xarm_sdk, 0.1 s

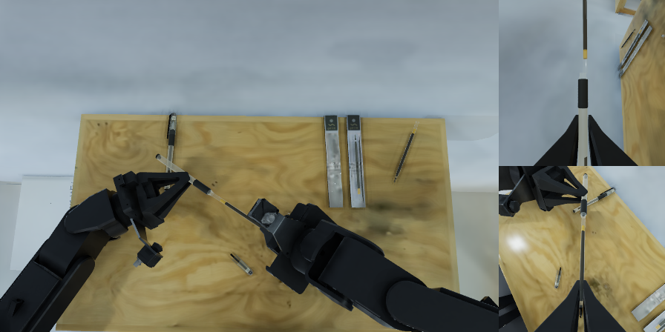R 374 -92 164, 33 54 -77, 84 -54 -1, 3. L 455 42 113, 44 -89 12, -15 -21 -97, 10. Camera 312 -73 826, 23 2 -97, 3 -100 -1
right.set_servo_cartesian([374.3, -92.1, 163.6, -179.0, -39.4, 56.6])
right.set_gripper_position(28)
left.set_servo_cartesian([455.0, 42.0, 113.2, -82.7, -13.3, -155.2])
left.set_gripper_position(84)

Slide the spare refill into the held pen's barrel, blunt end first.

right.set_servo_cartesian([378.0, -87.2, 163.7, -179.0, -39.5, 56.9])
right.set_gripper_position(0)
left.set_servo_cartesian([455.5, 42.4, 116.4, -82.3, -13.3, -155.2])
left.set_gripper_position(0)
